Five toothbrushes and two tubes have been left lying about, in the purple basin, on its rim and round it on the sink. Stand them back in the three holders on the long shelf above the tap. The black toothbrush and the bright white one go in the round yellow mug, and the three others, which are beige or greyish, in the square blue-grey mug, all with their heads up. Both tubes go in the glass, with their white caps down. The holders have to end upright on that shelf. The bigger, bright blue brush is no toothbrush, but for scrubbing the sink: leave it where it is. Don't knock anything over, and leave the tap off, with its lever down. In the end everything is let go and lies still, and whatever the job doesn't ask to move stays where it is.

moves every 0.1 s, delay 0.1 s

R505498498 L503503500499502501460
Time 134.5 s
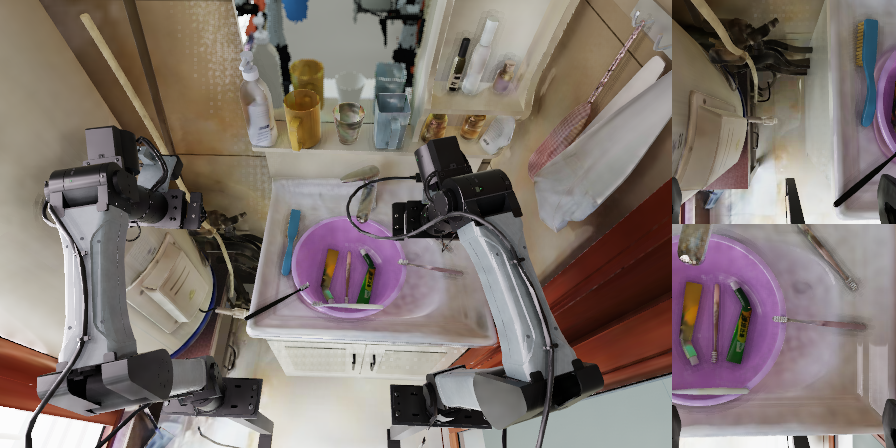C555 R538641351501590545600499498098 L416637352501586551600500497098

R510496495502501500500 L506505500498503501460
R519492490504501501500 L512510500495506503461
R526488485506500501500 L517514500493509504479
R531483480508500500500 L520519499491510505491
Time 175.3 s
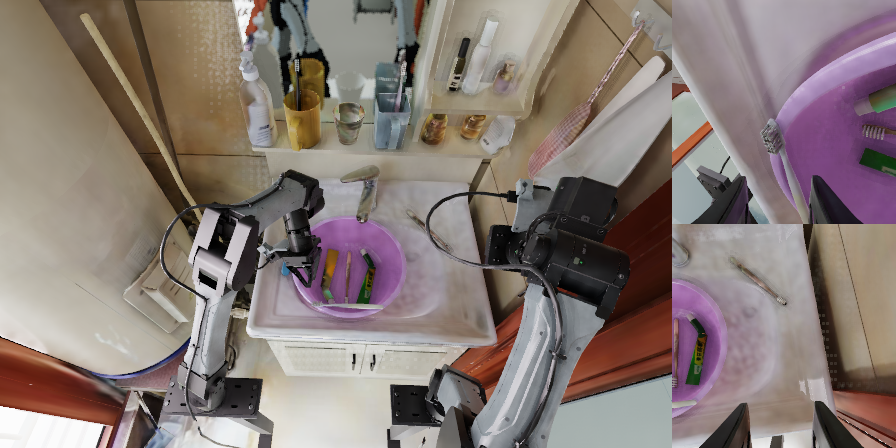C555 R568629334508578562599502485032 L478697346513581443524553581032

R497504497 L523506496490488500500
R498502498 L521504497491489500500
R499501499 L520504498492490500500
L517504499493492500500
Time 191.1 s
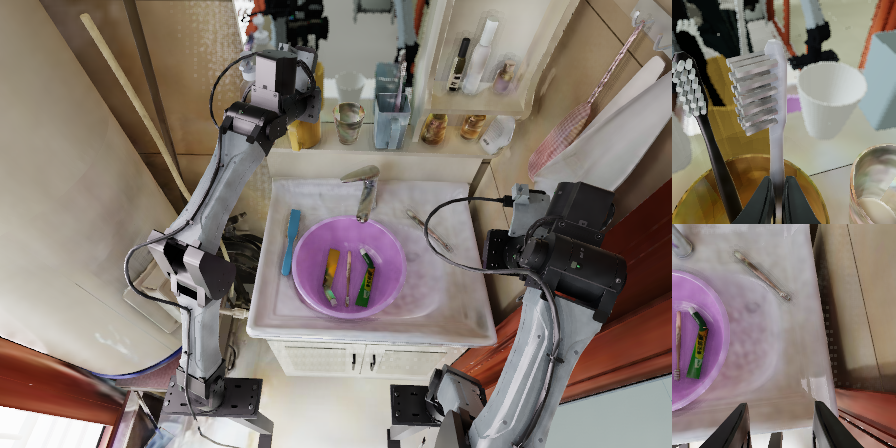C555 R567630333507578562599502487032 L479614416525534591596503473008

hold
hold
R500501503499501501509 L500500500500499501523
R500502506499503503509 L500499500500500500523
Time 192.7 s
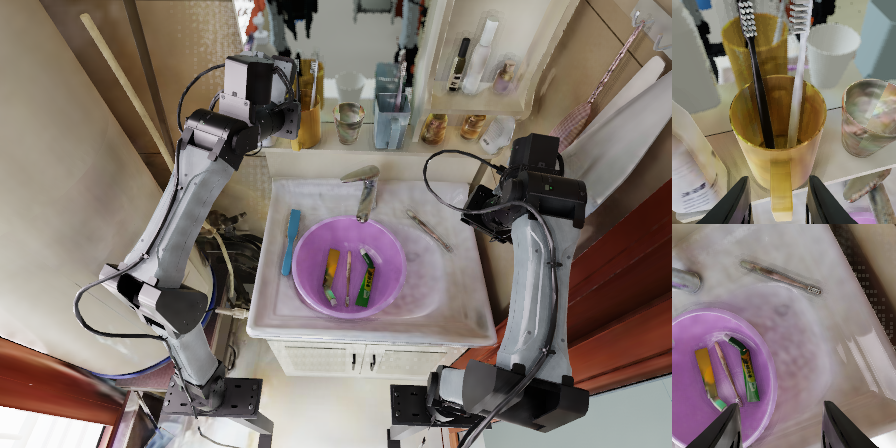C555 R565640354499586550585527455040 L469609395521543588597503475029

R494500523500512508500 L470510473492498500500
R493502528499513509500 L465515470490497501500
R494502521499510507500 L476508477494499499500
R494502521500510507500 L477510476493499499500
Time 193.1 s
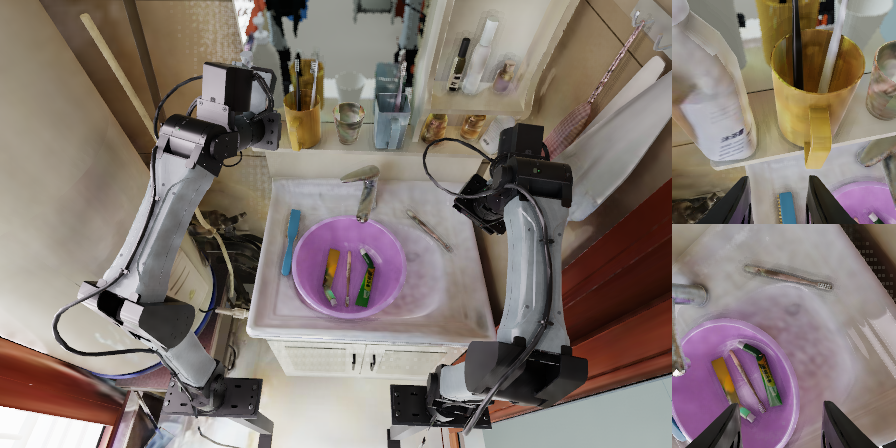C555 R564642360498588547577532445040 L460612389516551585598503480029

R493501522500511507500 L474516473491499499500
R491503526500512508500 L469520470489498500500
R493503520499510506500 L478512477493499499500
R493503519499510506500 L479512477493499499500
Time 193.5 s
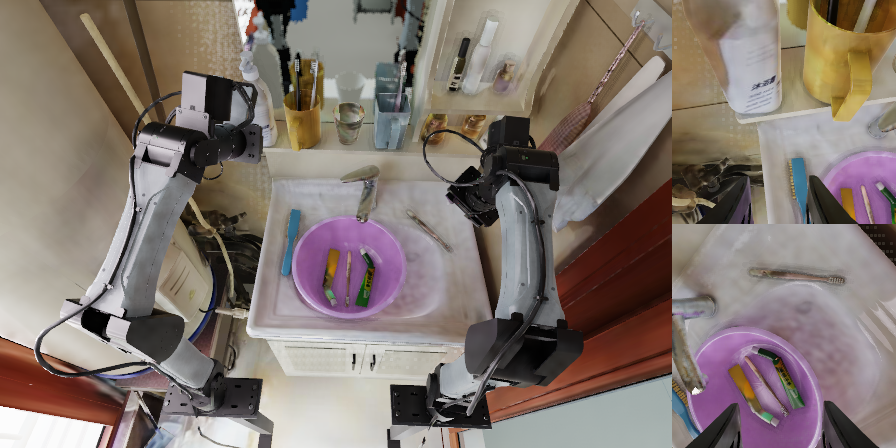C555 R562645366496589545568536436040 L451616382512559580599502484029

R493502521499511507500 L476517474491499499500
R491506524499513508500 L470522470489498500500
R493505519499510506500 L480514477493500499500
R493505517499510506500 L481514477493501500500
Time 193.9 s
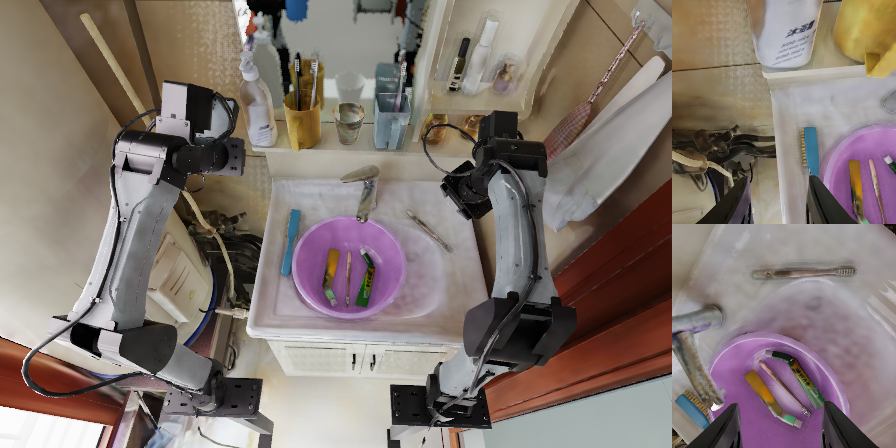C555 R561649371495590543557538427040 L442621375508567574599501489029

R493503519499511507500 L479519474490501500500
R491506521498513508500 L473524470488500501500
R492505517499509506500 L482516477493501500500
R491507517498511507500 L483515476493501500500
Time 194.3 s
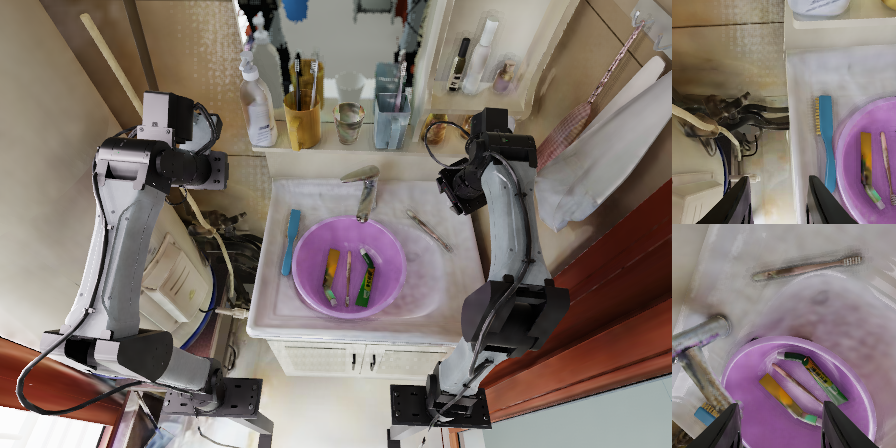C555 R560652375494592540545538419040 L434626369504575566600501493029

R491507518498512508500 L480519473491501500500
R491508519498513508500 L478520473491500501500
R490513519496515509500 L478521472491501501500
R489515520496518511500 L478522471490501501500
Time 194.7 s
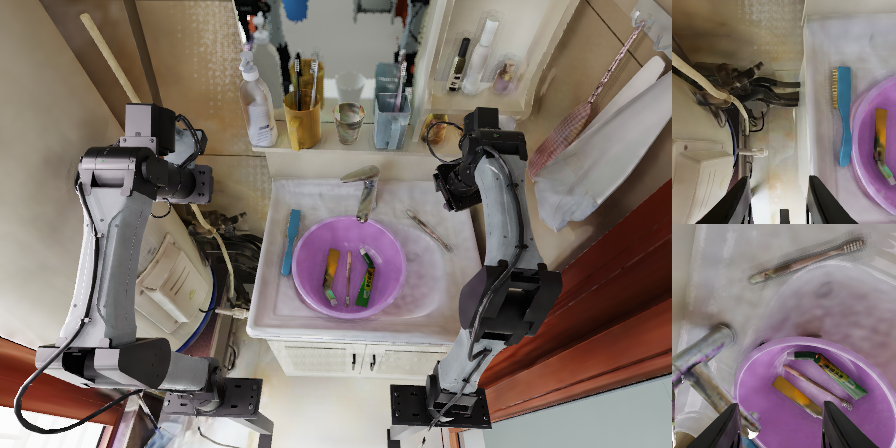C555 R559657378493593536532536412040 L427631362501581559600501497029

R489518519495520512500 L480521472490501500500
R490521517495522512500 L484518475492501500500
R490521514495522512500 L492512482495502499500
R490524510494523512500 L498507488498503499500
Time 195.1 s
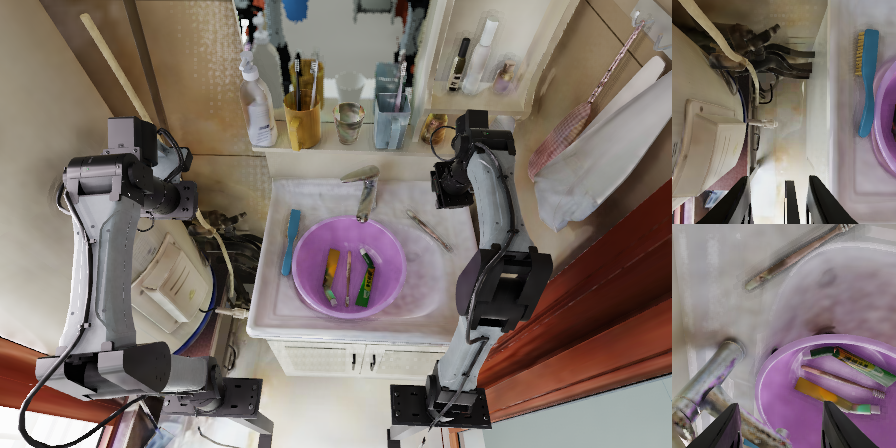C555 R558663382491594533509534406040 L419637355498586550600502500029

R492531505491523513500 L502505492499504498500
R493537503489523513500 L503505492499503498500
R496539500489523513500 L503504492499503498500
R500539499490523512500 L503504492499503498500
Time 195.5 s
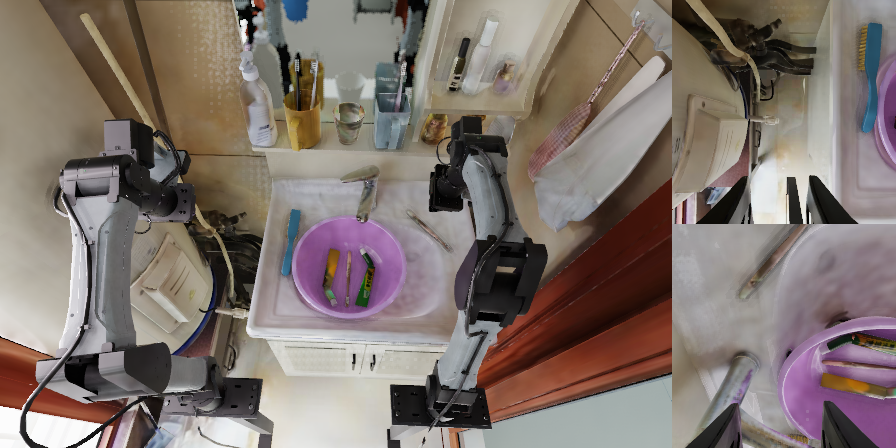C555 R557671383489595529483527405040 L419637355498587549600502499029

R506540496491523512500 L502502494
R512542495491524512500 L502502497
R515544494490523512500 L501502499
R514542495491521511500
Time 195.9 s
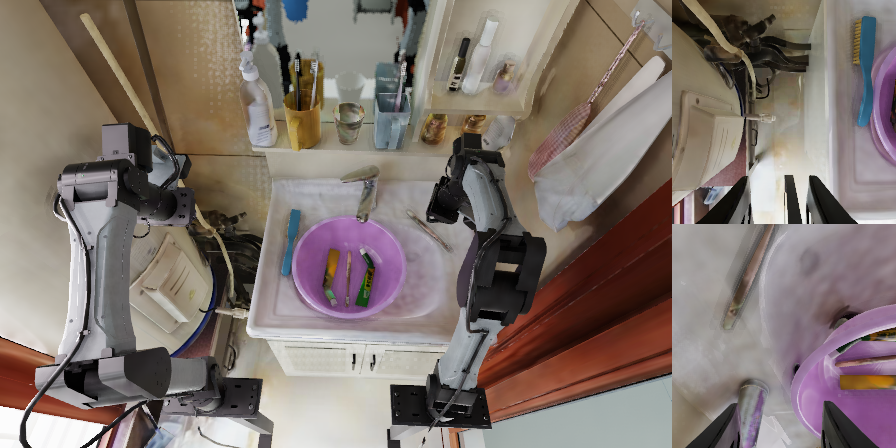C555 R559683381486595526459518411040 L419638353501587549600501497029

R508532496493514508500
R505528498494511507500
R504525500496509506500
R505526500496508505500
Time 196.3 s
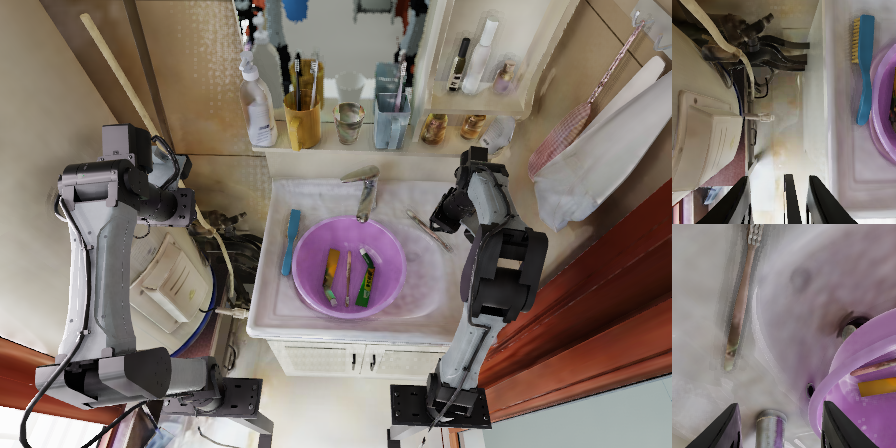C555 R563691381483596524444511418040 L419638353501587549600501497029

R504525498495506505500
R502521499496504504500
R501519500497503504500
R500518500497503503500
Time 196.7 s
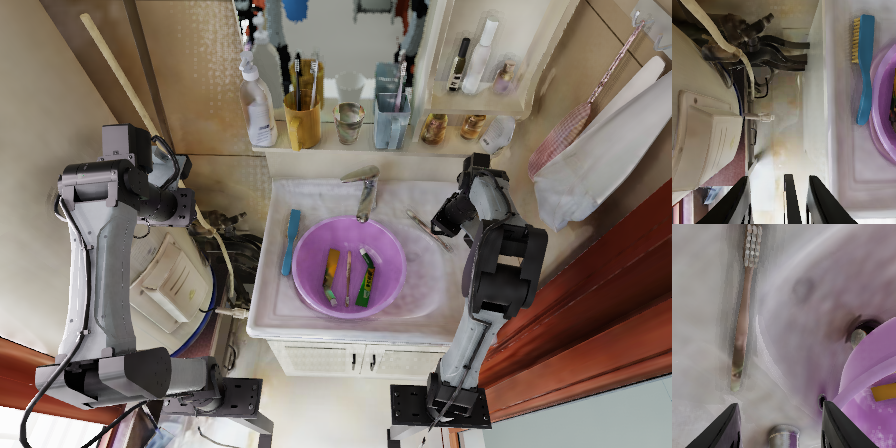C555 R564696381482596523438507422040 L419638353501587549600501497029

R500518500497502503500
R500518499496502503500
R501517499496502503500
R500514499497502502500
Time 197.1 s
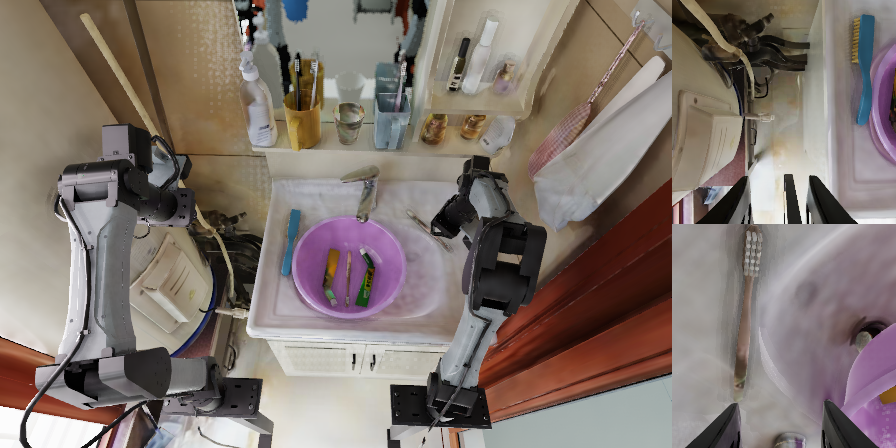C555 R565699381481596523436506423040 L419638353501587549600501497029

R499511499
R498508499
R498509498
R498508498
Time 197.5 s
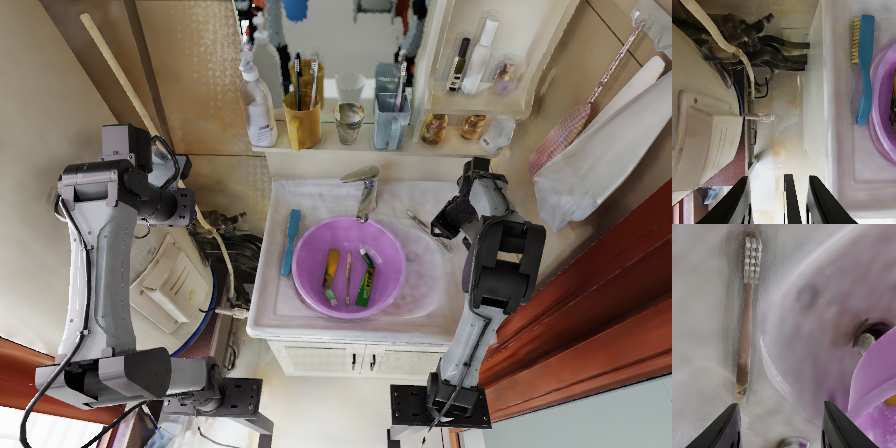C555 R565701382481596522435505424040 L419638353501587549600501497029

R498508498
R498508498
R498506498
R499503499
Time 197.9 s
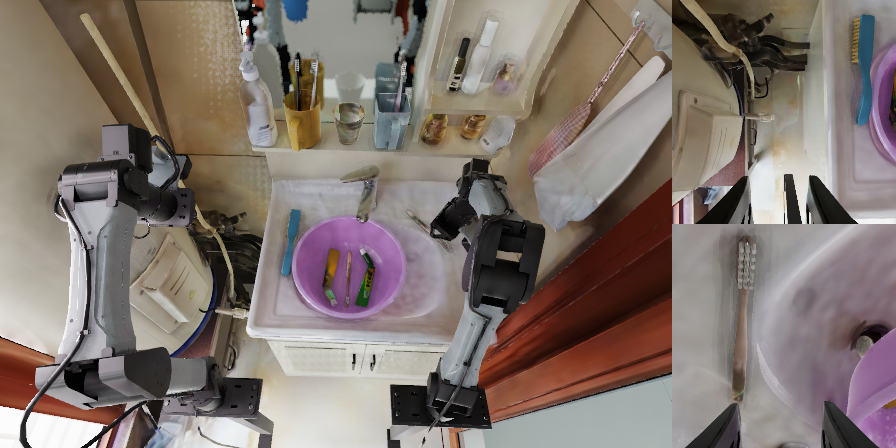C555 R565702381481596521435503424040 L419638353501587549600501497029

hold
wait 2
R502500502501500499495
R505500503503500497495
R509505506505500494500
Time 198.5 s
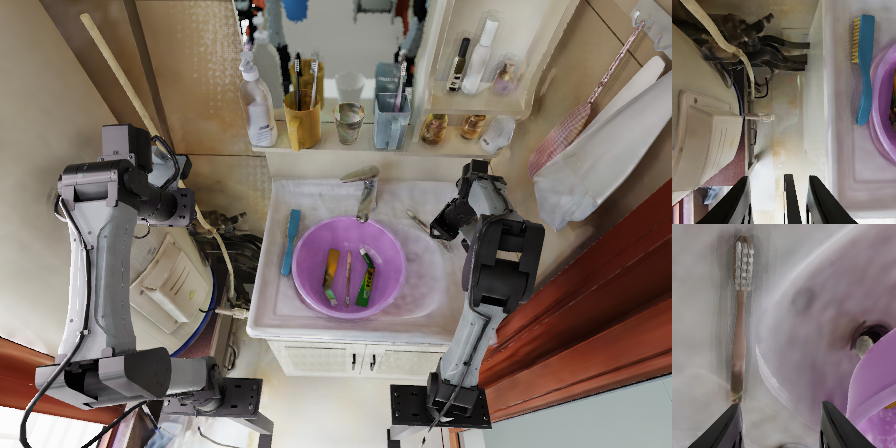C555 R565703382480596522435504424037 L419638353501587549600501497029

R513509507506500491500
R512516508504500492500
R510520507502500493500
R507519505500500495500
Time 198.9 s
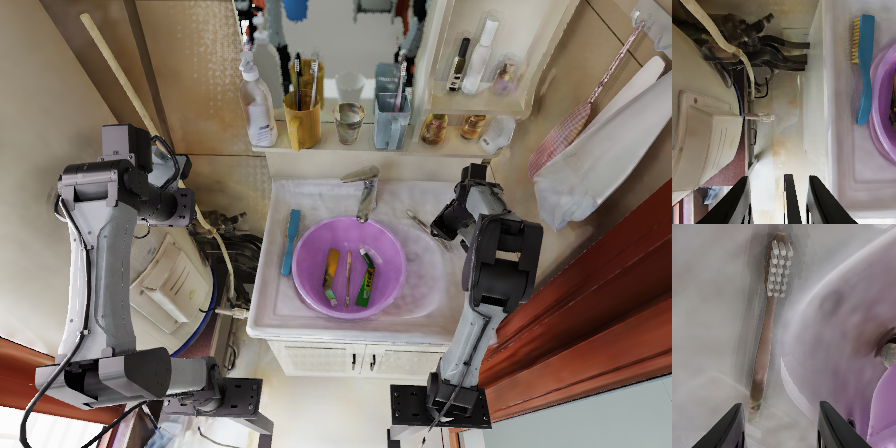C555 R567707386485594529435512425036 L419638353501587549600501497029

R505520502498500496500
R503517502499499497500
R503515503499499497500
R502511501499499497500
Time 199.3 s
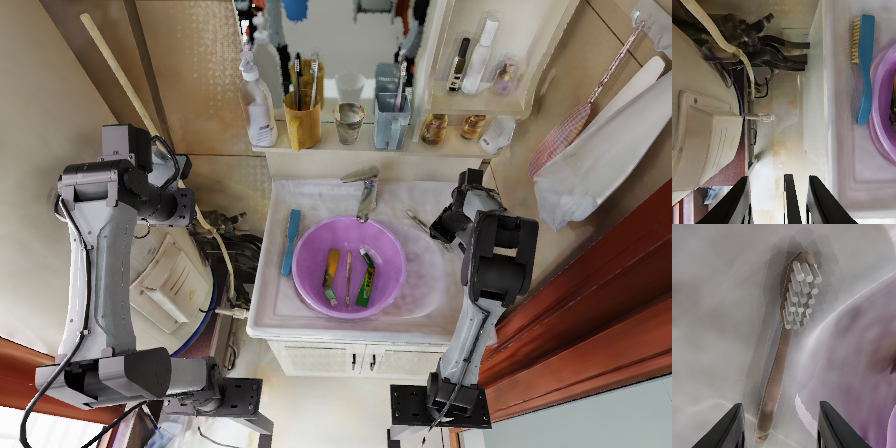C555 R568713387486595529435513426036 L419638353501587549600501497029

R502510501499499497500
R502508502500500497500
R502509502
R502509500
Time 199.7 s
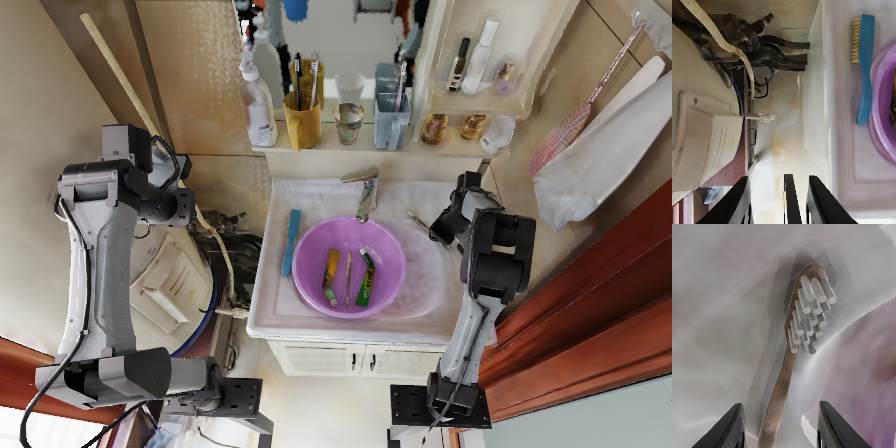C555 R568716388486595530434514426036 L419638353501587549600501497029

R502509500
R502509501
R502506500
R501504499
